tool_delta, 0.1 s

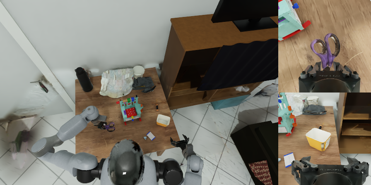R 323 1271 365, -18 60 78, 98 1 21, 102. L -259 1308 447, 19 98 2, -18 6 -98, 36. Camera 1403, 1 86 52, 100 -2 0

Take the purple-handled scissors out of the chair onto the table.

L484518521496485505464
